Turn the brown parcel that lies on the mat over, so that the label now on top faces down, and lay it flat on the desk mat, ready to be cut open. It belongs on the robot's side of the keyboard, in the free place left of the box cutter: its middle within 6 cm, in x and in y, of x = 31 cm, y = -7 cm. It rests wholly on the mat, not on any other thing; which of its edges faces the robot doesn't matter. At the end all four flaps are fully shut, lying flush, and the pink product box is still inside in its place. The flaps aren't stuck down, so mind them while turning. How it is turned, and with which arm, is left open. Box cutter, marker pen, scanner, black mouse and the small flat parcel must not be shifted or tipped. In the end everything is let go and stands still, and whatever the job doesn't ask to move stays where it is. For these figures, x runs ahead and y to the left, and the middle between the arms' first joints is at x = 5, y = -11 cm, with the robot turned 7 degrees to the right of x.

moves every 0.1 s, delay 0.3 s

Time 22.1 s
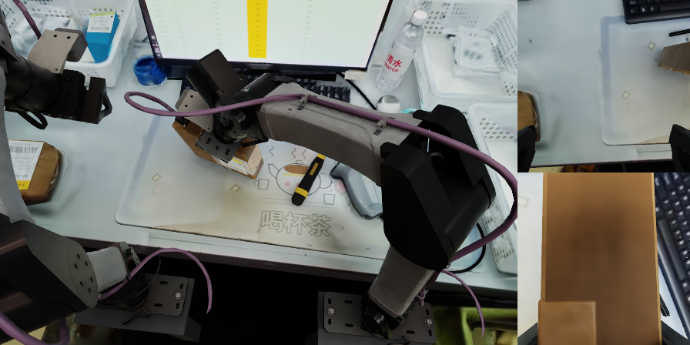C560 R481643350469585544540470586046 L429612346507589546599500484090

R500466498532492499490
R501469499532492499490
R499469500533492500490
R499470500533492501490
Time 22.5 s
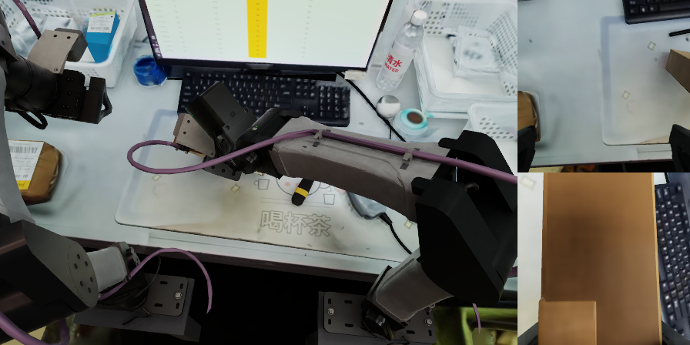C560 R483643345470578555528453583046 L429612346507589546599500484090

R498469501534493502490
R497470502534493502490
R496469502534493503490
R497475502534493503490
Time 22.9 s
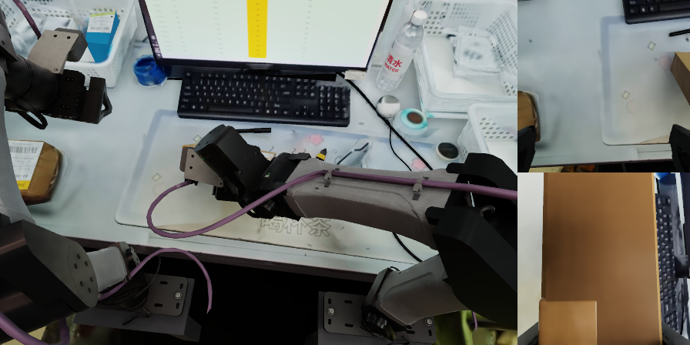C560 R486647339470569566514434574046 L429612346507589546599500484090

R498480502532494503490
R496477505526497505490
R494478507520499506490
R495480507515501507490
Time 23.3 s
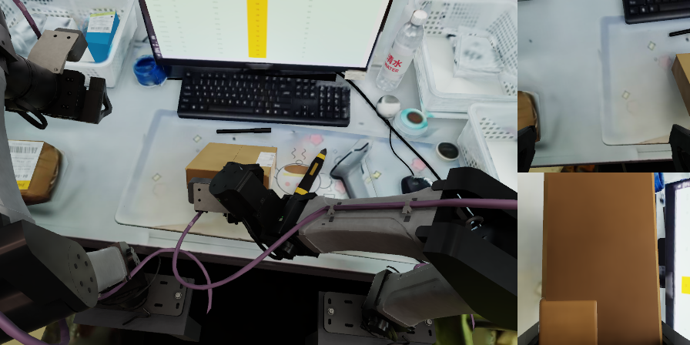C560 R489653334464552578500417556046 L429612346507589546599500484090

R495483505513501507490
R495484504511501507490
R496485504509501506490
R496485504508501506490
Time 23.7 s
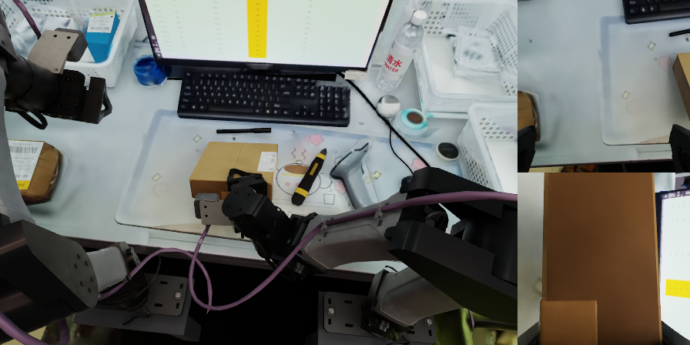C560 R490655334463544582498412547046 L429612346507589546599500484090

R496487503507501505490
R496489503507501504490
R497490502506501504490
R497490502506501503490
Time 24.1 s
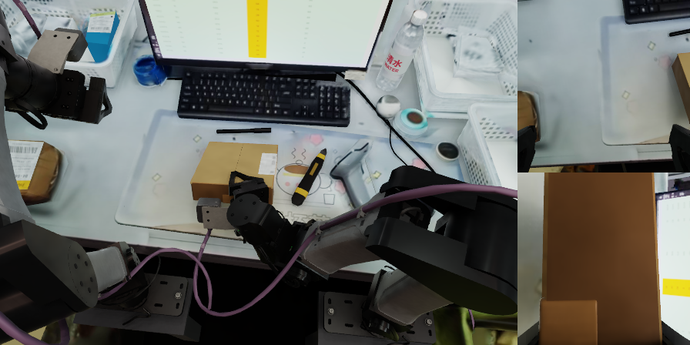C560 R490657333462541583499410544046 L429612346507589546599500484090

R497489503505501503490
R497488503505501502490
R497487503504501502490
R496487503504501502490
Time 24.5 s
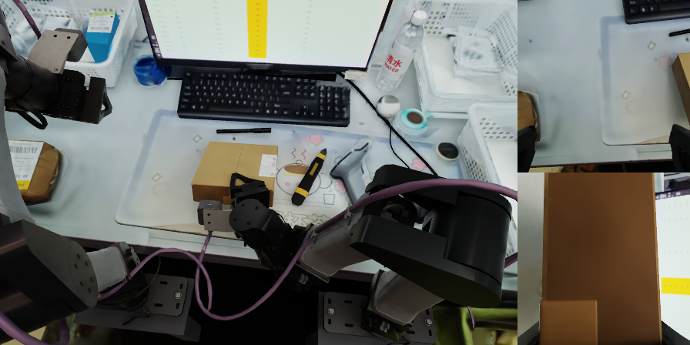C560 R490657333461538584501409542046 L429612346507589546599500484090

R497487503504501502490
R497487503504501502490
R497488504503501502490
R496488503503500503490
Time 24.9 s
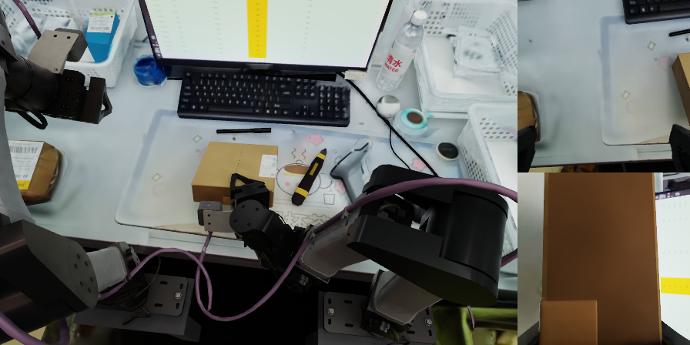C560 R490658333461538584500409541046 L429612346507589546599500484090

R495489503502500504490
R495489503502500504490
R495490502502500504490
R496491502501500504490
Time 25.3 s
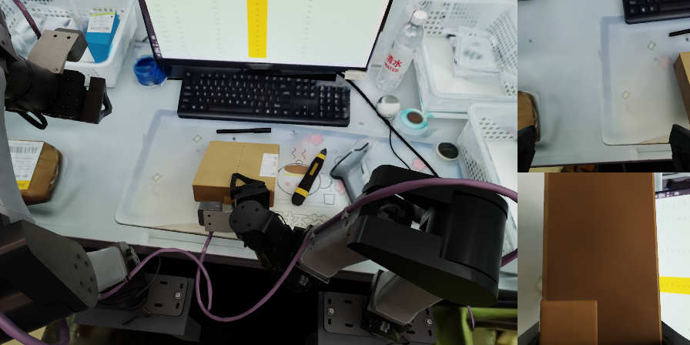C560 R490657333462537585499408540046 L429612346507589546599500484090

R497495501
R499498501
hold
hold
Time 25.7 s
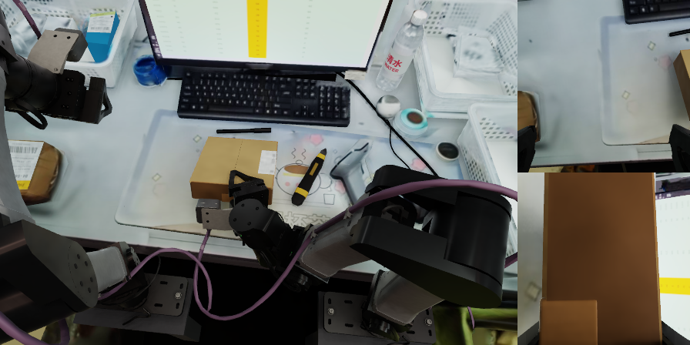C560 R489655334461535586502408538046 L429612346507589546599500484090

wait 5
R499502499
R499502499
R499509499503500499490
R499517500506501499490
R501521500506501498490
R504517498506501497490
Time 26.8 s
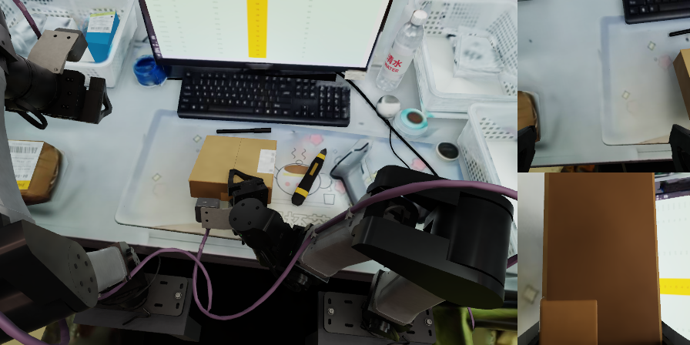C560 R489654334461533586503407538046 L429612346507589546599500484090

R505503499506501499514
R505500499504501499511
R505503500500501494526
R505511499496500489515
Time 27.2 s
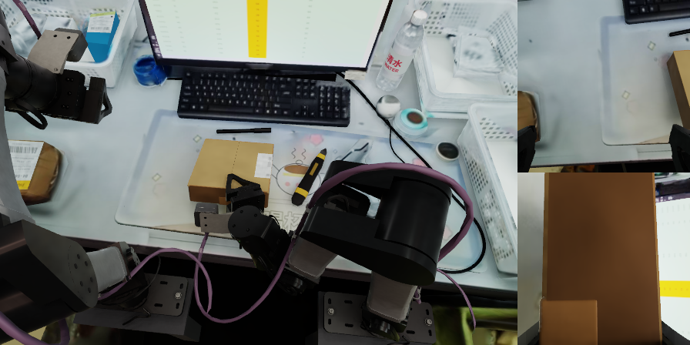C560 R488660334460531587503406535046 L429612346507589546599500484090

R504518500492499483522
R502523501490498480514
R501530499488497478512
R504536498486496476505
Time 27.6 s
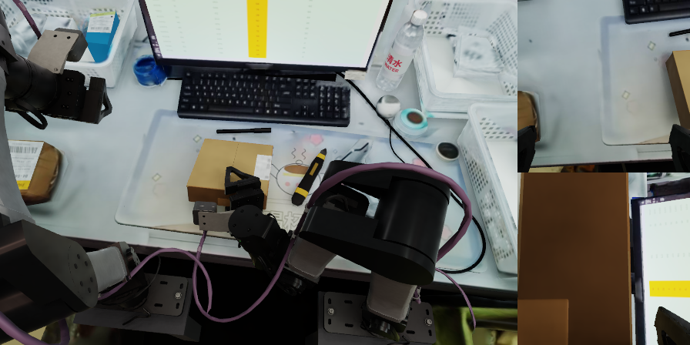C560 R487658335461529587503406533074 L429612346507589546599500484090

R509536492485497477500
R513532487485497480500
R517527480483498482500
R520526476482498483500
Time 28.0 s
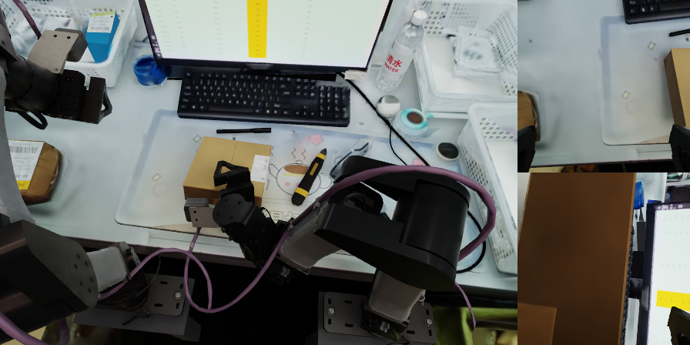C560 R484660337463540584492408540089 L429612346507589546599500484090

R522524472480499483500
R523525467479499483500
R524517464481499484500
R527509464483499485500
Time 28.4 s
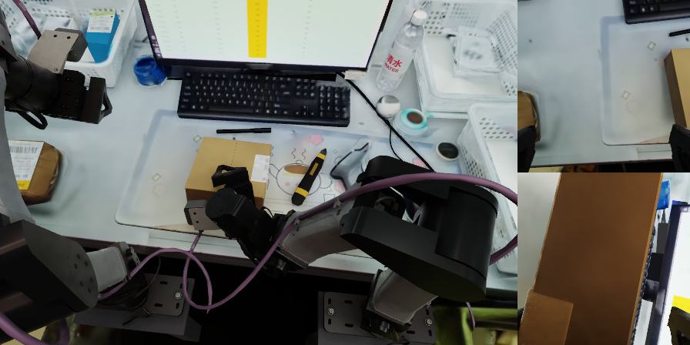C560 R485662334466552578484414549089 L429612346507589546599500484090

R527492469485499485500
R525479474485500485500
R534472480487500485500
R546472482489499484500
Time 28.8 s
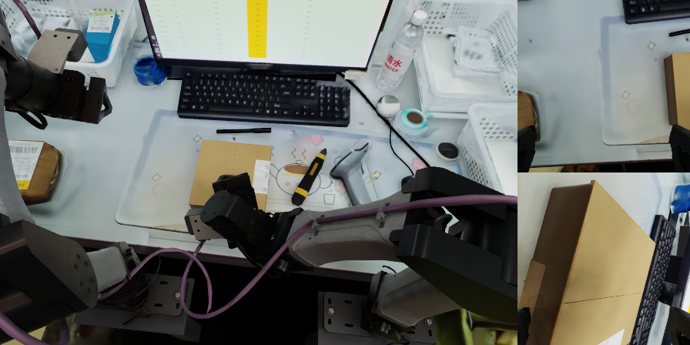C560 R487659327467562571480422559089 L429612346507589546599500484090

R564482485490499482500
R572488490491499482500
R557504491491498482500
R536516488491496482500
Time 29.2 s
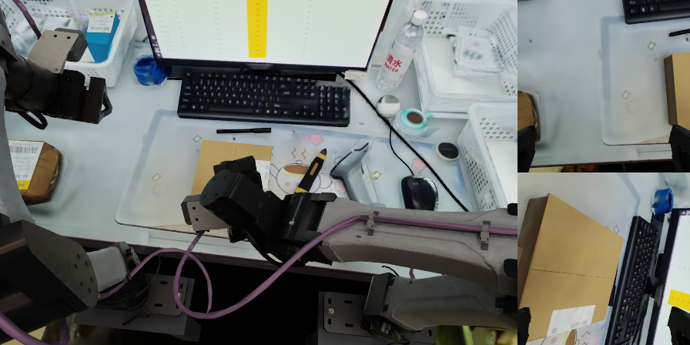C560 R490640324465564568482424562089 L429612346507589546599500484090

R519525486491495483500
R514526487492496485500
R513522489493497487500
R511520490493497488500
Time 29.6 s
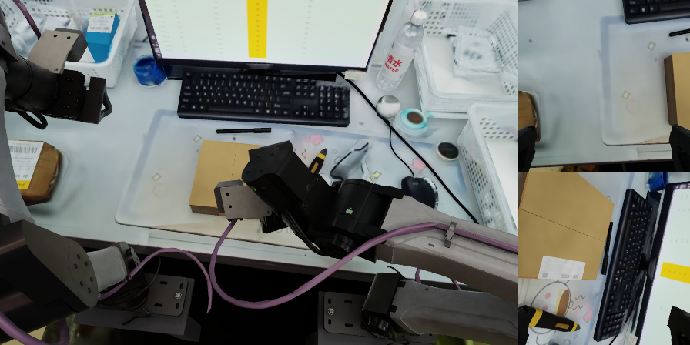C560 R503633325469566568481425564089 L429612346507589546599500484090

R510518491494498490500
R508512493496499493500
R506507495498499496500
R503504497
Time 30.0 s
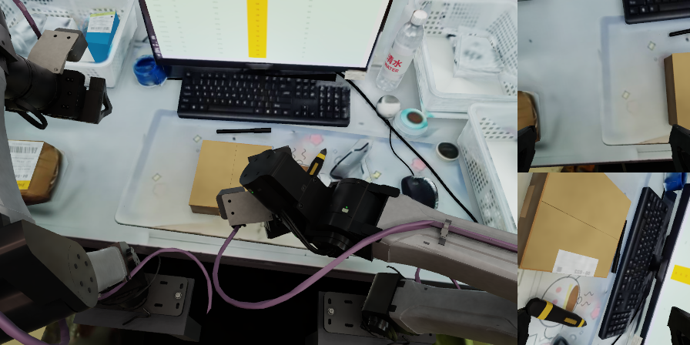C560 R505636323472571565475430567089 L429612346507589546599500484090

R502502499
hold
hold
hold
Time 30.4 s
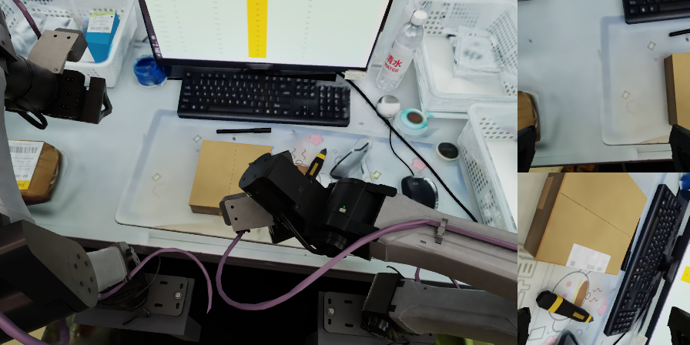C560 R506639322475574562471433568089 L429612346507589546599500484090

hold
hold
hold
hold
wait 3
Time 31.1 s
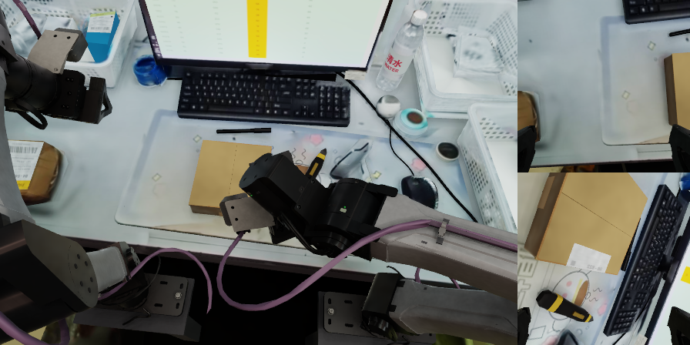C560 R506638321475574562471433568089 L429612346507589546599500484090

hold
hold
hold
hold
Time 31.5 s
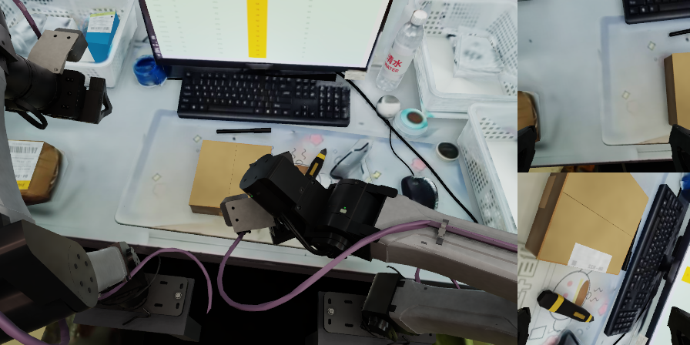C560 R507639321475574562470433568089 L429612346507589546599500484090

done
